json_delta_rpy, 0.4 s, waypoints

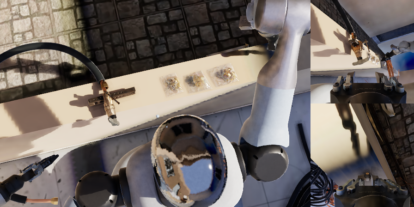R 364 -499 11, -21 -43 -88, 90 -44 0, 17. L 151 365 139, 40 -85 -34, -14 -43 89, 49. Camera -1 67 1396, 19 -5 -98, -23 -97 0

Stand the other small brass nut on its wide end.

{"right": {"position": {"x": 0.0, "y": -0.2, "z": 6.2}, "rotation": {"roll": 0.4, "pitch": -0.5, "yaw": 0.0}, "grip": 0.03}, "left": {"position": {"x": 0.1, "y": -0.2, "z": -0.1}}}
